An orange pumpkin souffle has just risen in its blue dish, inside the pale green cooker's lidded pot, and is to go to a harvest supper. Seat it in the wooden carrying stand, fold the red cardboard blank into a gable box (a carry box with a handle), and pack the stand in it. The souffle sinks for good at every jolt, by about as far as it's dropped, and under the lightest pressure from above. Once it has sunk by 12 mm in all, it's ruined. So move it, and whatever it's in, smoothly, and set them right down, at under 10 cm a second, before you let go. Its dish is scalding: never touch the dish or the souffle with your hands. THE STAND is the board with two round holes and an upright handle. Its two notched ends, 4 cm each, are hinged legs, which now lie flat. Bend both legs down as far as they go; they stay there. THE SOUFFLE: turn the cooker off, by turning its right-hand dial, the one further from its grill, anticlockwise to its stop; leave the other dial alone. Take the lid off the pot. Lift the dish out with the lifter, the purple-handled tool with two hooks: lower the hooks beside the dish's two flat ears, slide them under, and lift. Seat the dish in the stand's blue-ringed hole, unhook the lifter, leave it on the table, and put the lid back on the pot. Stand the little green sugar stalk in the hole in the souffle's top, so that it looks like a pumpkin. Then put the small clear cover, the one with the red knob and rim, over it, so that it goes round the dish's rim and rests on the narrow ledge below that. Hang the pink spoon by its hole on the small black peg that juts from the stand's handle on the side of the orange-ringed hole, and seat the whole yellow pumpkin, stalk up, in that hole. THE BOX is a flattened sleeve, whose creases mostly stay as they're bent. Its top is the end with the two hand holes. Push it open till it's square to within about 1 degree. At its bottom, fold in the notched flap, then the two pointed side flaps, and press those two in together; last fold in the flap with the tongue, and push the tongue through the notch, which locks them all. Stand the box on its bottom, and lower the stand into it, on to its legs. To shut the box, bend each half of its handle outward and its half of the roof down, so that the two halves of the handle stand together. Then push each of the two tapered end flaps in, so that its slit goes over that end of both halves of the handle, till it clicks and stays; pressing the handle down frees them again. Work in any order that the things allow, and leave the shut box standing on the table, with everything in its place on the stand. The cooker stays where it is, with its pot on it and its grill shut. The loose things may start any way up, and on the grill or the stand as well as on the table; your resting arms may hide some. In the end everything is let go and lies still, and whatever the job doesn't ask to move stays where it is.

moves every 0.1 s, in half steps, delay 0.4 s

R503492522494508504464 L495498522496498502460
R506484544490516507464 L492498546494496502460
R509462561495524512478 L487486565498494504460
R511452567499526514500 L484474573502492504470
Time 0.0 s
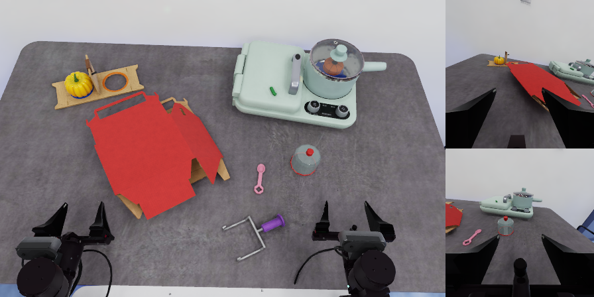C562 R578686318506518598599489496088 L427681312505514599598480498088

R513460561495526514500 L484472573502490506483
R511468559493526514500 L484474573500490506494
R511474559491526514500 L482480573496492506500
R511480557489526513500 L482484575496492506500
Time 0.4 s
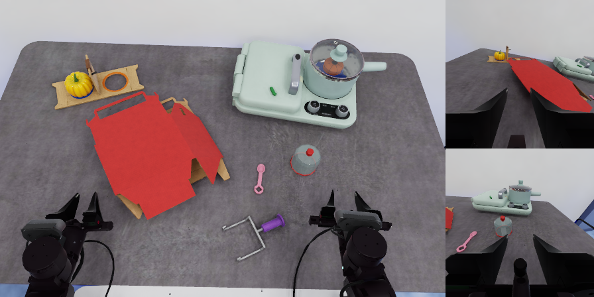C562 R578685326513529595599491489052 L426683321503523597598480502038

R511484555487524511500 L482488575494490506500
R511490555485524511500 L482490575494490506500
R511490555485524511500 L484492573492492504500
R511494553485526511500 L484494573492492504500
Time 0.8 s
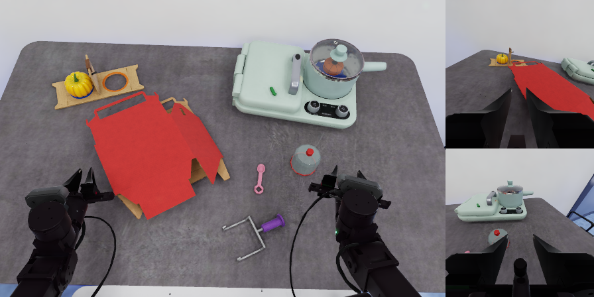C562 R580679338526536590596498473052 L424681335497527596598483508027

R511498553485526511500 L482496573490492505500
R511500551483526511500 L480500571488490505500
R511502553483526511500 L480502571488490505500
R513504551483526511500 L480504571488490505500
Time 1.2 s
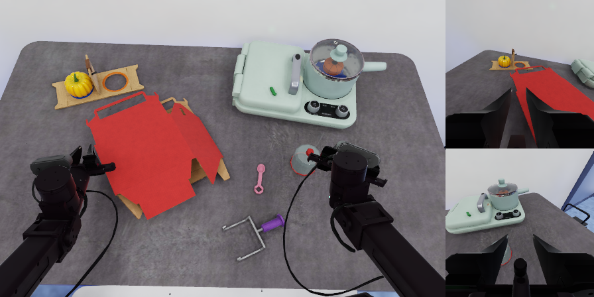C562 R581676349535546582592501460052 L421679350492532594598486513027

R513506549483526511500 L482506569486492505500
R513508549483526511500 L482506569486492505500
R513512549484526509500 L482506571486490505500
R513514549484526509500 L480508569486490505500
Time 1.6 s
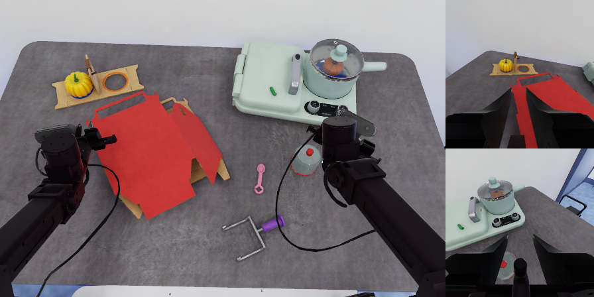C562 R582675361542556572585504447052 L418678364486537592598490519027

R514516545484524509500 L483508563488492503500
R514516537484522507500 L485510553488494503500
R511516529486520505500 L486512541490494503500
R509514522488516503500 L486512533490494503500
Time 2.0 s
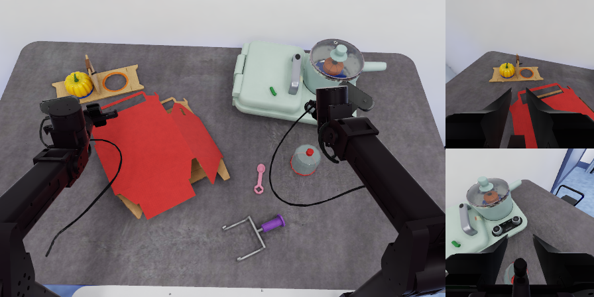C562 R583676373546565560576505435052 L416677379480543588597494525027

R509514516490512503500 L489512527492494502500
R510512507492508502500 L491512516494496502500
R508512506492508502500 L491512512496496502500
R503512510492508502500 L493510514
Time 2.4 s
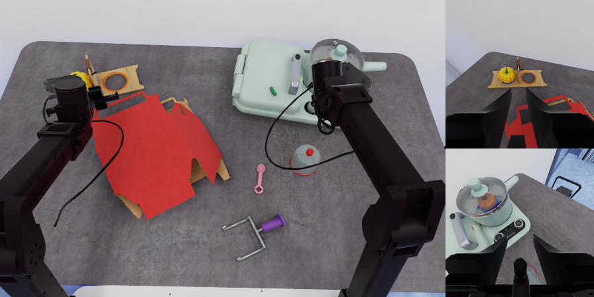C562 R583677381549572549568504427052 L414676389477547585596497528027

R505514510492508502500 L493510518496496502500
R508514508492508502500 L493512518494496502500
R508512508492508502500 L493512516494498502500
R505514510492508502500 L493512514
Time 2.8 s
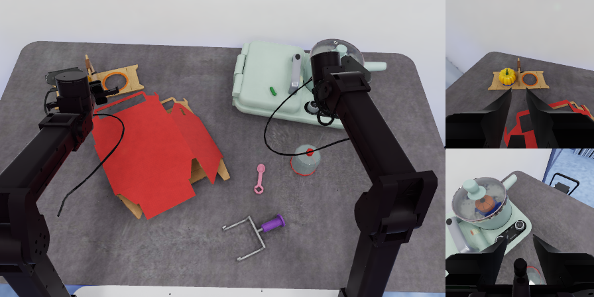C562 R584677384550574544564503423052 L413676392475549583595498530027

R504514504492506502500 L495512510
R504514496494504500500 L496514506
R504512494 L496514504
R506510496 L496512504
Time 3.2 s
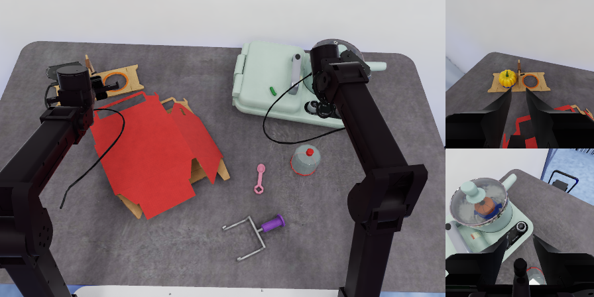C562 R585677387550576541561502421052 L413676395474550582595499531027

R506508498 L496512504
R506506498 L496512502
R504506498 L496512502
R504506498 L496512504
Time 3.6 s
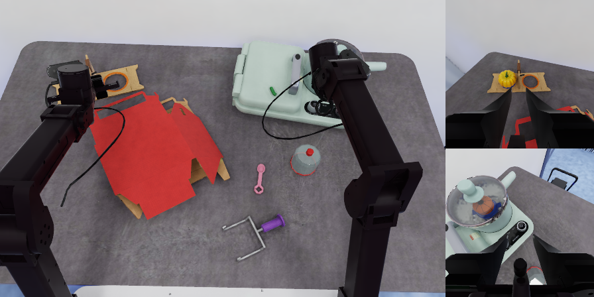C562 R584678388550577539560501420052 L413676396474550582595499531027

R504506498 L496512502
R504506498 L496512502
R504506498 L496512502
R504506498 L496512502
R504506498 L496512502
R504506498 L496510502
R504504498 L496506502
R504502498 L496502502
R504502498
R504502498
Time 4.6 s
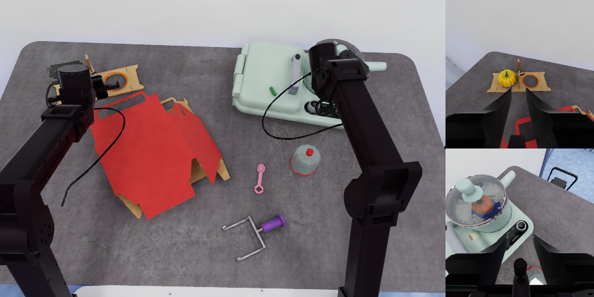C562 R584679387550578538560501420052 L412677396474551582595500531027

R504502498
R504502498
R504502500
R504502500
R504502500
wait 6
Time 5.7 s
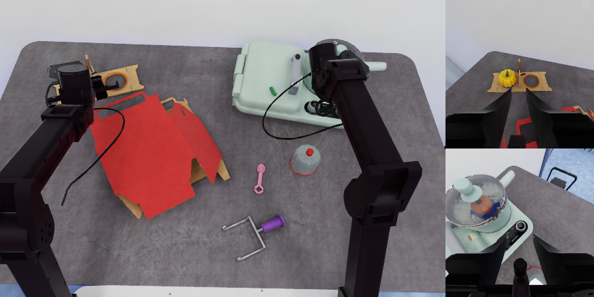C562 R585679387551577538559500419052 L412677396473551582595500531027

R510520507 L497516512500498500500
R521538515 L493534526
R529556522500498498500 L490550538
R527560523 L488554543
R519550523 L490544540
R513544521 L490542542502500500500
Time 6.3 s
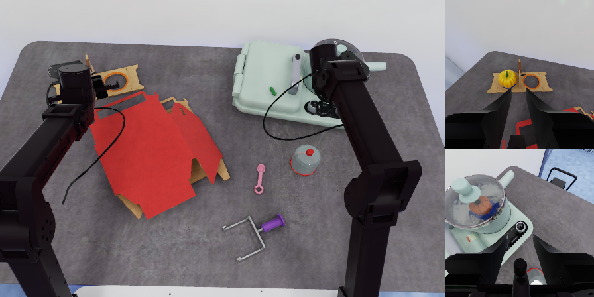C562 R586681388552577537559500419052 L412679397473551581595500532027

R509540518 L492538546
R505532512 L494532536
R503528510 L494526530
R501526510 L494516530
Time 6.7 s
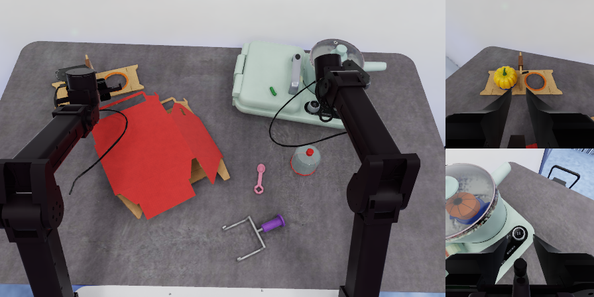C562 R592690391553576537558499419052 L409690403471552580594501533027

R500522508 L497512524
R498514504 L499512520
R496508502 L499512520
R494506502 L499514516
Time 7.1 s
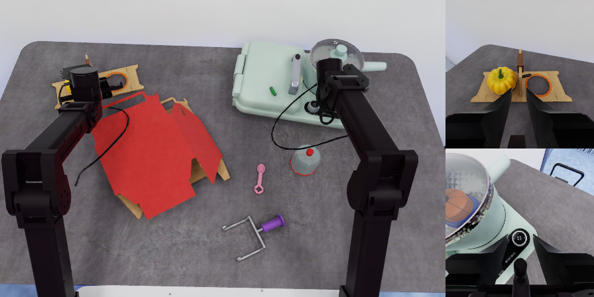C562 R594696393553576537558499419052 L407697411470552580594501534027

R494506502 L500512508
R494504502 L502510508
R494504502 L501510512
R494504502 L501512514
